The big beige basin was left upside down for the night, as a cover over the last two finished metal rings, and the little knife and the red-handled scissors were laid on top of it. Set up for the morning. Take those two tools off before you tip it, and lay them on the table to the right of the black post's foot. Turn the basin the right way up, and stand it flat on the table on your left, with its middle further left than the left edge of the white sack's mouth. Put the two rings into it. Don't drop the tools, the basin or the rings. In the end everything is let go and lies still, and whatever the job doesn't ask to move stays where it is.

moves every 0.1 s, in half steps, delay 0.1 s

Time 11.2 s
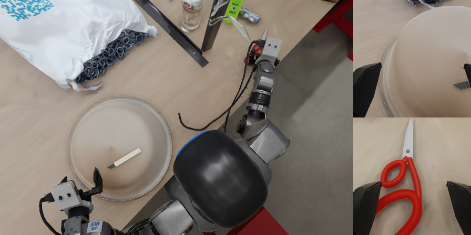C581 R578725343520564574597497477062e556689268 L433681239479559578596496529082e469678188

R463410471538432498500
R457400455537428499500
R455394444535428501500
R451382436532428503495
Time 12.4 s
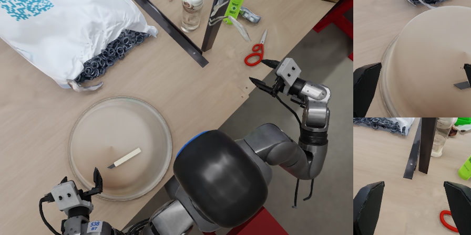C581 R553677310424541551553492585056e586672246 L433681239479559578596496529082e469678188

R378432472492436499494
R373454474487444498495
R368474472483448496500
R369494464483456496500
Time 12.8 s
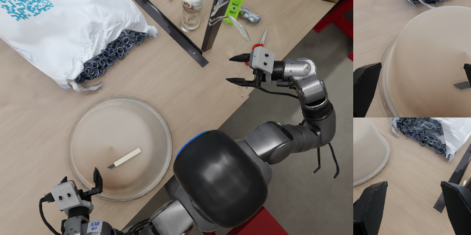C581 R526666305412546511511496599050e588665271 L433681239479559578596496529082e469678188

R371504457482460495500
R377516440482468495500
R384522429482474492500
R392532414485480492495e421488568
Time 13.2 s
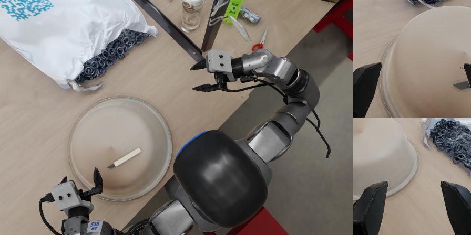C581 R506666298413548491491502600050e579662289 L433681239479559578596496529082e469678188

R396536407488482489495e410494558
R402538402489488491500
R405540399492490491500
R414548400495492488500
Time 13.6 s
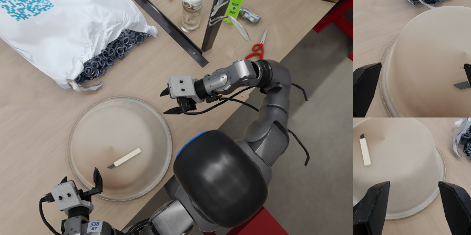C581 R487673281418553479479506598046e561662299 L433681239479559578596496529082e469678188

R416548403501494489500
R419550406505496490500
R420552410509498492500
R418552423514502495500
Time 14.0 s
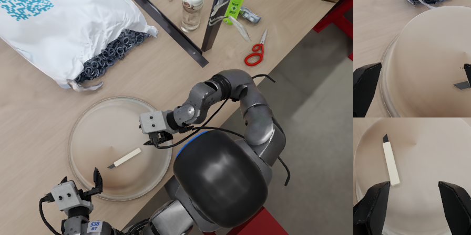C581 R472683261424559473472508596046e538668297 L433681239479559578596496529082e469678188

R418548431517502495500
R430532458514504498500
R445518477510504502500
R465502499504506504500
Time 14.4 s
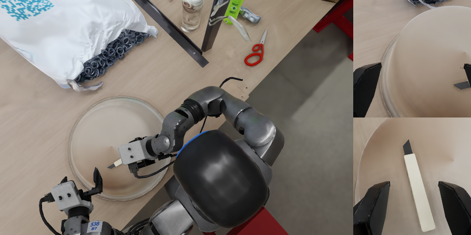C581 R460694247428566478470499595046e522671287 L433681239479559578596496529082e469678188

R477488501500504506500
R484480506498504507500
R486478502495504507500
R486478502495504507500
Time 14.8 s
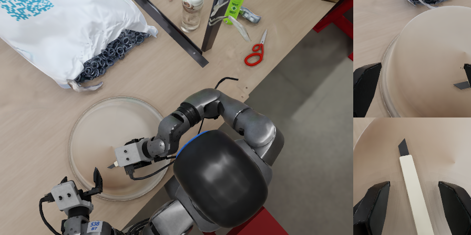C581 R459695247428567480470497595046e521671286 L433681239479559578596496529082e469678188

R486478502495502507500
R487480503495502507500
R493486501497502505500
R497494503
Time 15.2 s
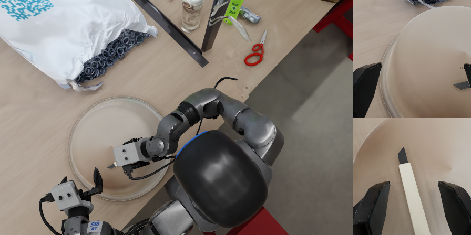C581 R458693247427564479471498596046e520670286 L433681239479559578596496529082e469678188

R499496501
hold
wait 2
R500512500
R499522499
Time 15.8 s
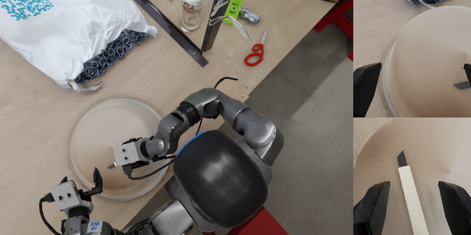C581 R457692247426564479472498596046e520670286 L433681239479559578596496529082e469678188

R500530497
R500530497
R501524499
R501520499
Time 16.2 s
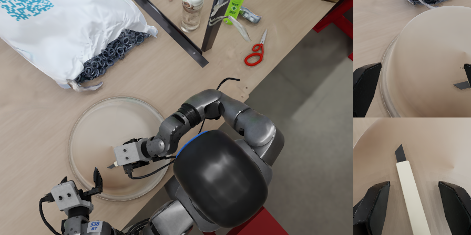C581 R457696247425563480472498596046e522672285 L433681239479559578596496529082e469678188

R503512497
R503508497
R503506497500498497460
R503506497500498497460
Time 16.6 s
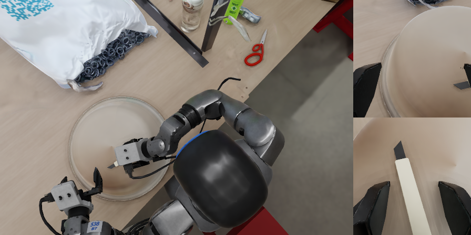C581 R457697247425563480472498596031e522672285 L433681239479559578596496529082e469678188

R503506497500498497470
R503506500500500497487
R503506500501500499487
R503506500501500499487
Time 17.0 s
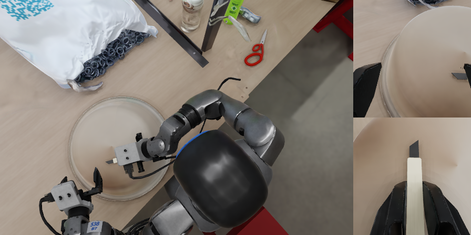C581 R457697247425563479472498596014e522672285 L433681239479559578596496529082e469678188

R501506499
R503504500
R503504500
R503504500
R503504500
R503504500
R503504500
R503504500
R505492503
R510478505
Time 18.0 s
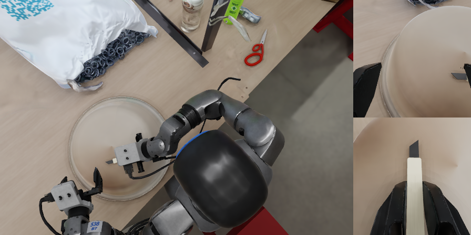C581 R457697247425563479472498596014e523672286 L433681239479559578596496529082e469678188

R522458531494508502490
R531438556487518509490
R547448584482528510490
R560464594481530512490
